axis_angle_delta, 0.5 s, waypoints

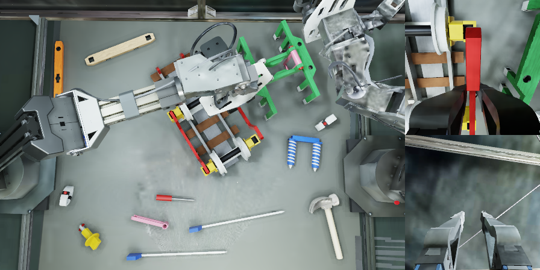R 322 -148 401, 96 28 0, -3 13 99, 25. L 163 -83 111, 2 -8 -100, 52 -85 7, 6. Camera -4 0 845, 13 -1 -99, 1 -100 1

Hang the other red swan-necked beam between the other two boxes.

right position: 0.1 0.0 0.4; rotation: -0.08 -0.90 0.42 0.2; gripper: 2.6
left position: 0.0 0.1 -4.1; rotation: 0.95 0.24 0.22 3.8; gripper: 0.0
